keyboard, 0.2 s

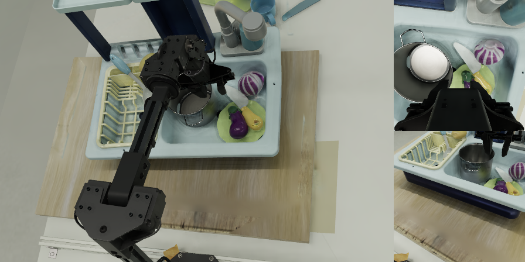R -173 684 381, 7 100 7, 100 -7 2, 28. Camera 814, -26 88 39, 96 28 0

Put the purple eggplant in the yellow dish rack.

> d11 f6 s23 i1 q5 l5 z19
